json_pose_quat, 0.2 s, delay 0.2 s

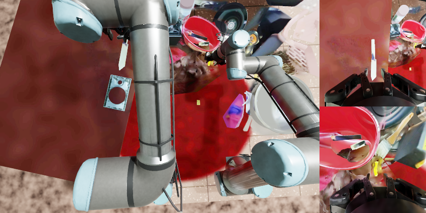R 687 -111 63, 8 -3 -100, -37 -93 0, 49. L 678 383 391, -1 1 -100, -22 -98 -1, 50. Camera 373 246 896, 6 -2 -100, -5 -100 1
{"right": {"position": [0.687, -0.111, 0.063], "rotation": [0.007, 0.982, -0.186, 0.041], "gripper": 0.049}, "left": {"position": [0.678, 0.383, 0.391], "rotation": [0.004, -0.994, 0.108, 0.007], "gripper": 0.050}}

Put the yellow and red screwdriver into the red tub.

{"right": {"position": [0.690, -0.111, 0.029], "gripper": 0.050}}
